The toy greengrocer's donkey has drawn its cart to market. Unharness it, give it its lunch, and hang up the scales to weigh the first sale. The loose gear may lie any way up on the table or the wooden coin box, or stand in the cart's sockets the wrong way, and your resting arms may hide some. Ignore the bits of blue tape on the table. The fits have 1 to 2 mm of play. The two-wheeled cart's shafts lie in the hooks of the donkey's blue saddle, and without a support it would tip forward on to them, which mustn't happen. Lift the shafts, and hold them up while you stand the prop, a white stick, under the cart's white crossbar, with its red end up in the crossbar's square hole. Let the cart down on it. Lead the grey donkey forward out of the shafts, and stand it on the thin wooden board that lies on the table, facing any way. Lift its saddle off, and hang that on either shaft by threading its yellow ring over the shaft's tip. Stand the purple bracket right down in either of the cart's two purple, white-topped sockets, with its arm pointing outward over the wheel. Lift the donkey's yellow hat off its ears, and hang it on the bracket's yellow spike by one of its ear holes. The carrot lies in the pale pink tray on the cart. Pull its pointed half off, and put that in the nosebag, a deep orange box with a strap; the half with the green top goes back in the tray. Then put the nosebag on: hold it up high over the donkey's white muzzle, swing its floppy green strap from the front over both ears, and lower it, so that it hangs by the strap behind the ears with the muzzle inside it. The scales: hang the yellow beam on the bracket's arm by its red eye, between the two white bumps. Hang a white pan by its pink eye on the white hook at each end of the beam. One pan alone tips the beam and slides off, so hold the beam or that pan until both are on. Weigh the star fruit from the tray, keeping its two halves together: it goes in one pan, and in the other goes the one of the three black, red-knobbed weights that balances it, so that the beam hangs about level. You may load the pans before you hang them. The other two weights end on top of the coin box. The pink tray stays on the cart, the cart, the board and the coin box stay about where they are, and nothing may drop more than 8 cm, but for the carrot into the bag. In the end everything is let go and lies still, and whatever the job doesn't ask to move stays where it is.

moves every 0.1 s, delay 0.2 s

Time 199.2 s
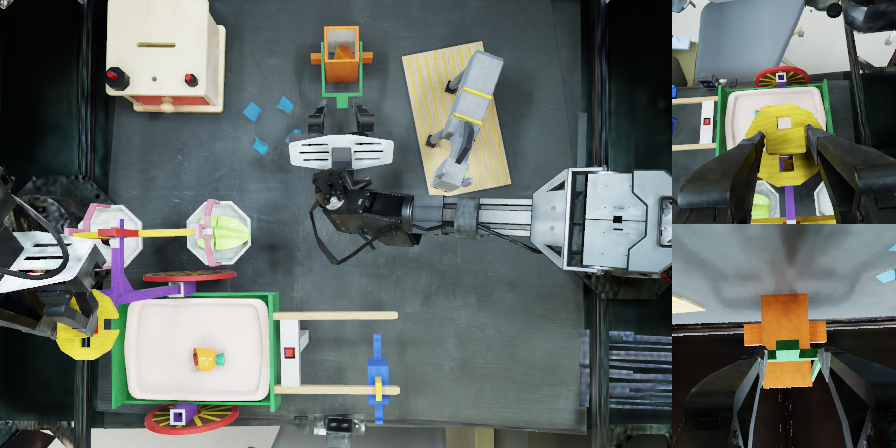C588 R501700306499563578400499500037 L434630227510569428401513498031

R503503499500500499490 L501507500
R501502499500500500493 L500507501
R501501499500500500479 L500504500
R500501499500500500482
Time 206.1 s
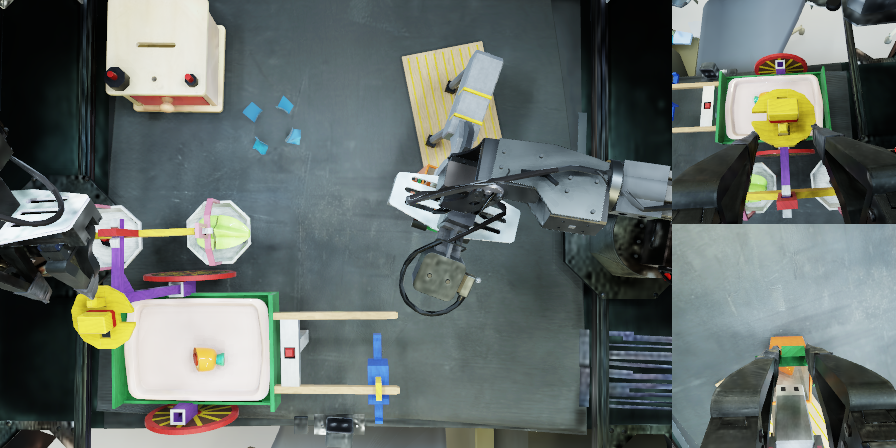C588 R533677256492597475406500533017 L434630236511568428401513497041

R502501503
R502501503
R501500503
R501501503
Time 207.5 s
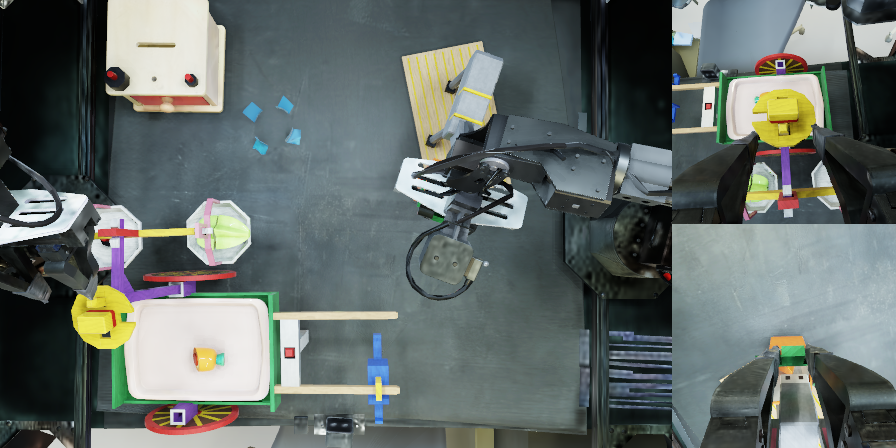C588 R535675259491594467406503533017 L434629236511568428401514498041

R500467506487500506490
R500468507486500507490
R501469508484500507490
R502475513479500509490
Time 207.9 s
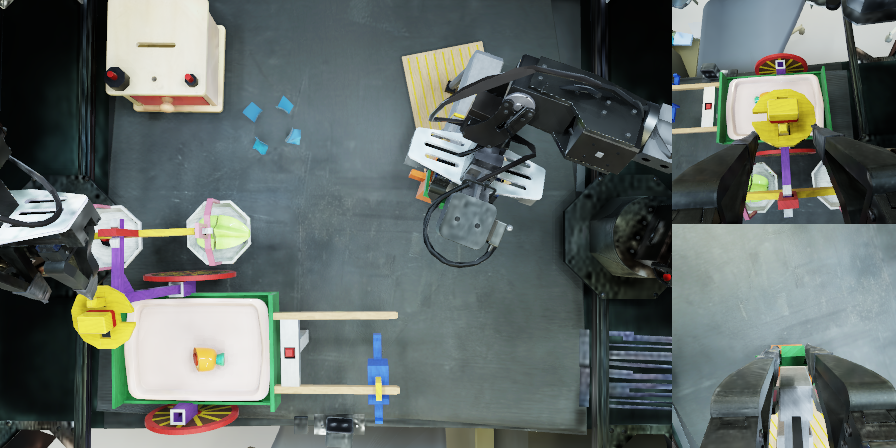C588 R536665262485587453406502533017 L434629236511568428401514498041

R503481516474500510490
R504487520472501511490
R505490520471501510490
R505494517474500508490
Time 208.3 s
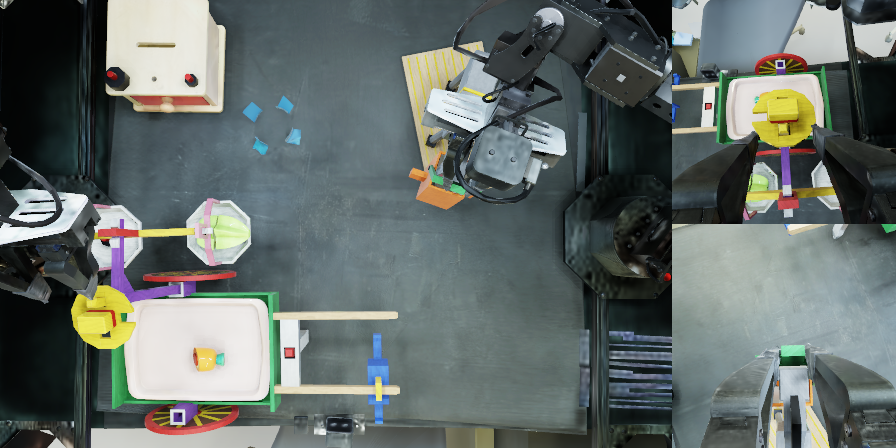C588 R538658267476568431406500533017 L434629236511568428401514498041

R504497513477500507490
R502498505486499504490
R501498501493500502490
R500505499497500501490
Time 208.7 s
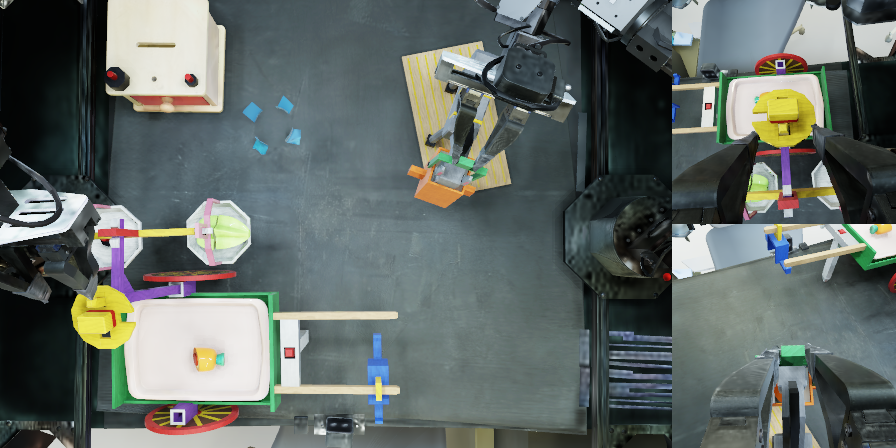C588 R539657273471546416406501534017 L434629236511568428401514498041

R500512500
R500516500
R500516500
R500515500
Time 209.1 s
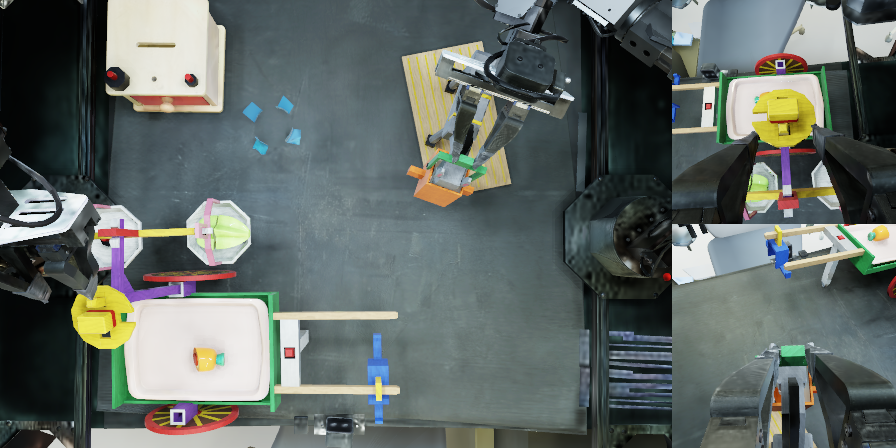C588 R540660273470545416406500533017 L434629236511568428401514498041

R500514500
R500509500
R501505500
R501502499
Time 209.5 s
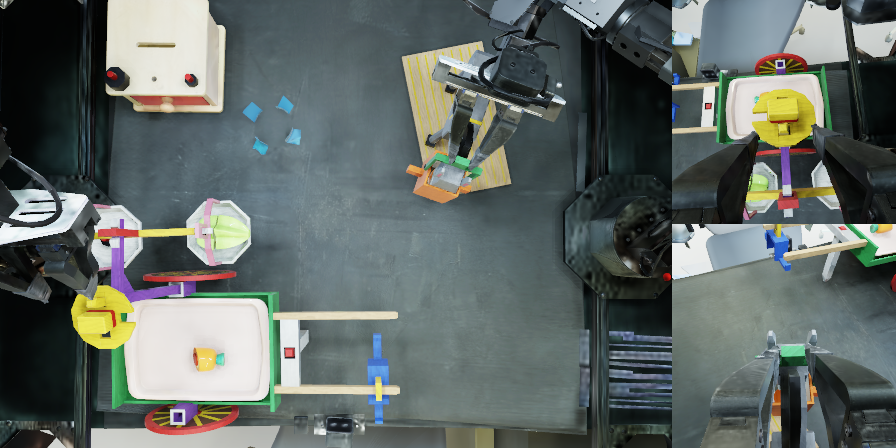C588 R539664274470545416406500533017 L434629236511568428401514498041

R501502499
hold
hold
hold
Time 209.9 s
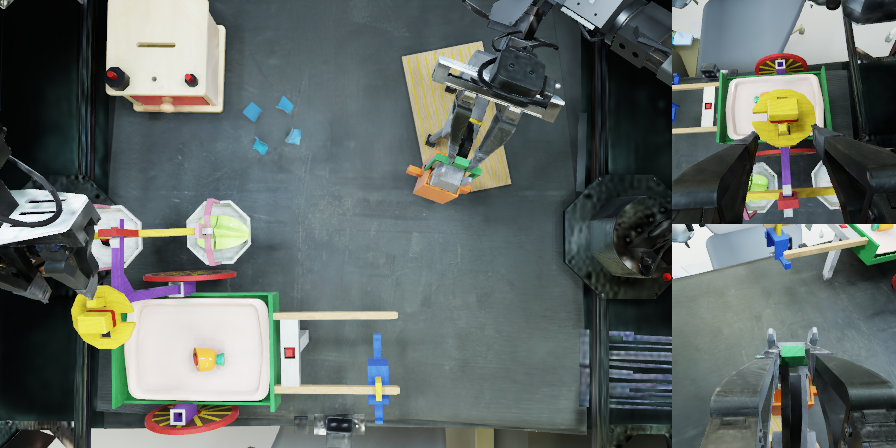C588 R540664274470545416406500533017 L434629236511568428401514498041

hold
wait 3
R500500499500499500514
R499500500500499500513
R500500500500499500510
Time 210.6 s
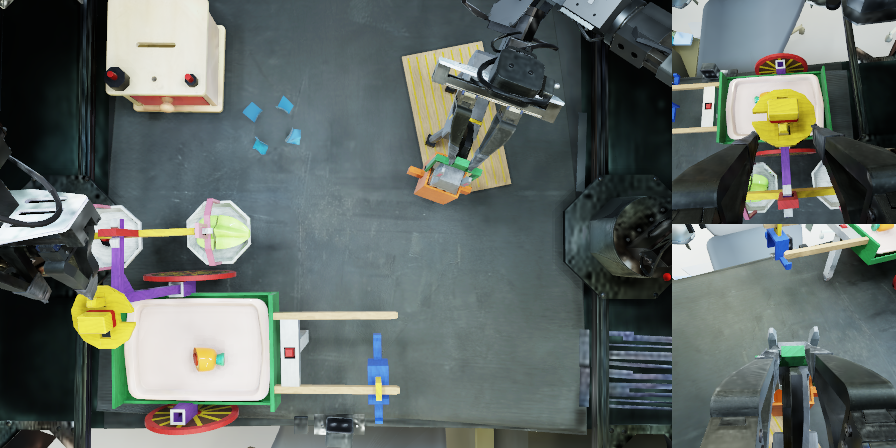C588 R540665273470544415406501534019 L434629236511568428401514498041

hold
hold
hold
hold
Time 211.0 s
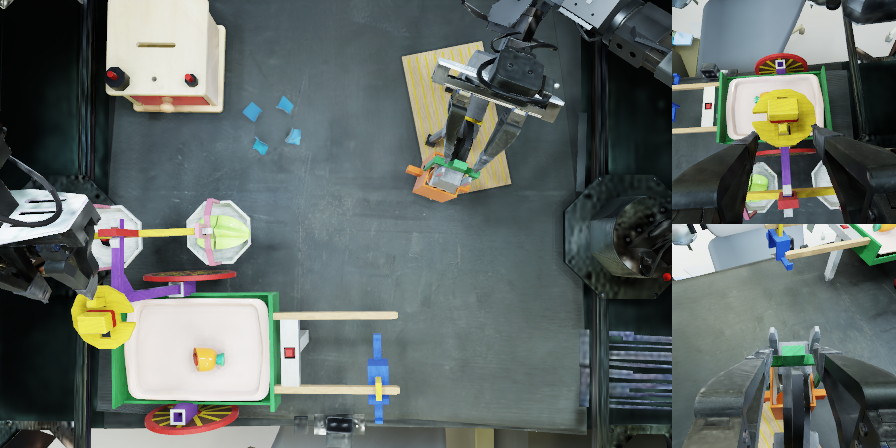C588 R540665273471544415406501533030 L434629236511568428401514498041

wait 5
R502496506
R504493513
R507490520
R509488525
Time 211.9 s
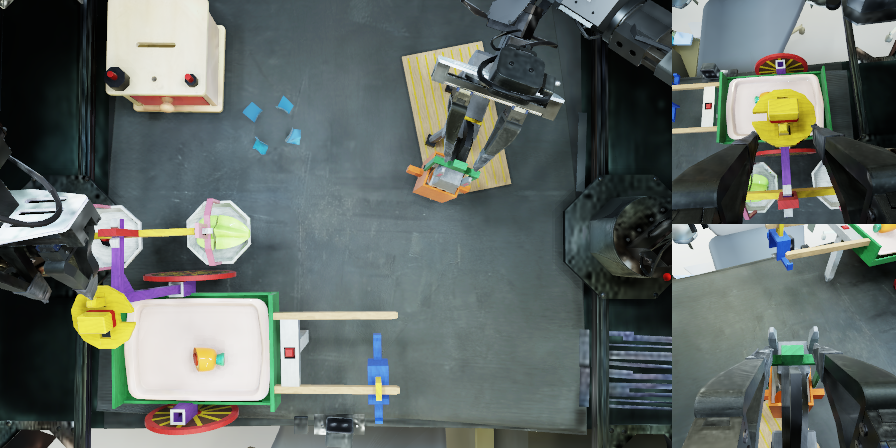C588 R540664274471544415405500532030 L434629236511568428401514498041

R509489523
R508490520
R505495512
R502498506
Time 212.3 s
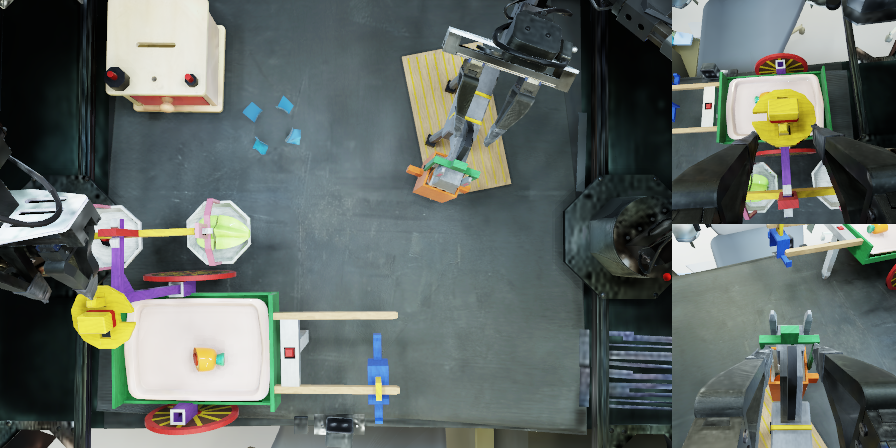C588 R543660282471544415405500532030 L434629236511568428401514498041

R501500503
hold
hold
hold
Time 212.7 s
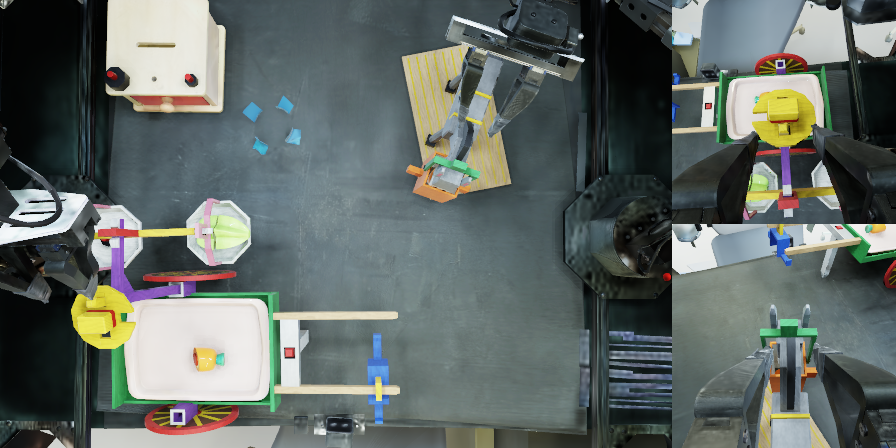C588 R543659284471544415405500532030 L434629236511568428401514498041

hold
hold
hold
hold
hold
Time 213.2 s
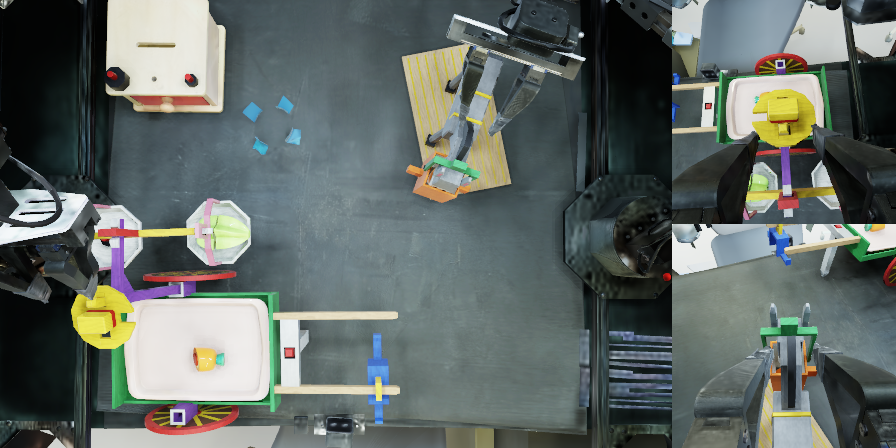C588 R543659284471544415405500533030 L434629236511568428401514498041

hold
hold
hold
hold
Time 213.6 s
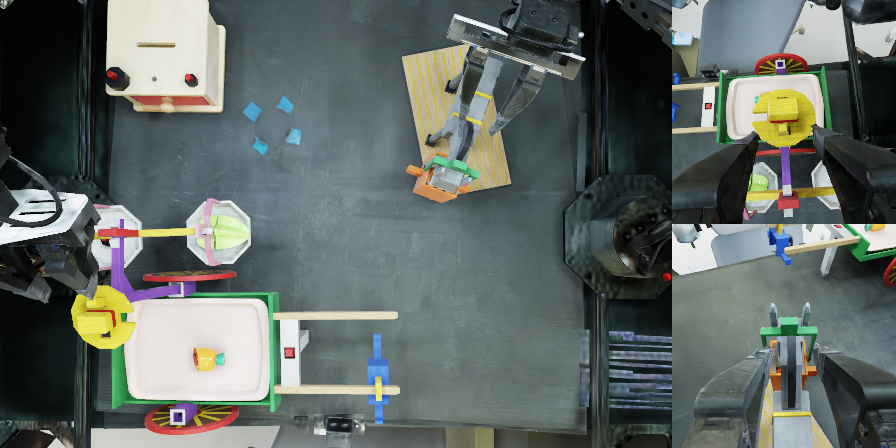C588 R543659284471544415405501533030 L434629236511568428401514498041

hold
hold
hold
hold
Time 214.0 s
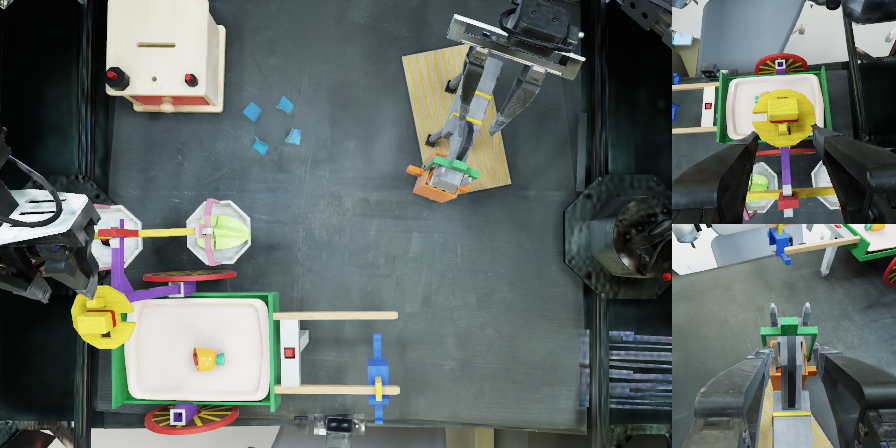C588 R543659284471544415405501533030 L434629236511568428401514498041

hold
hold
hold
hold
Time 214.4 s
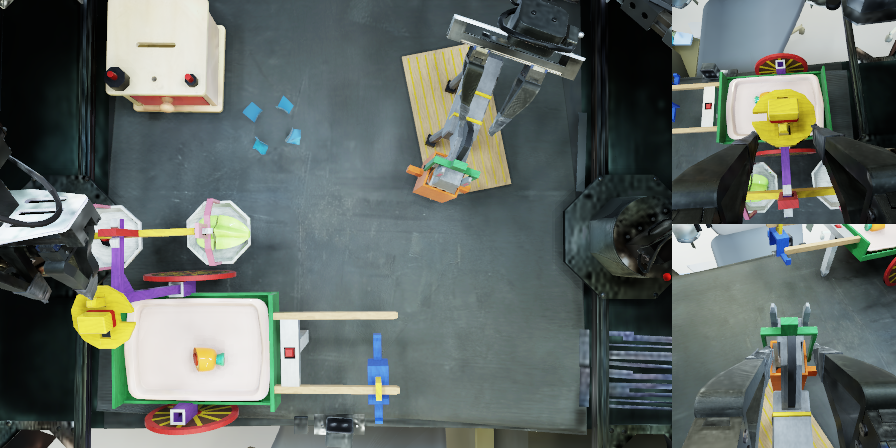C588 R543659284471544415405501533030 L434629236511568428401514498041

done
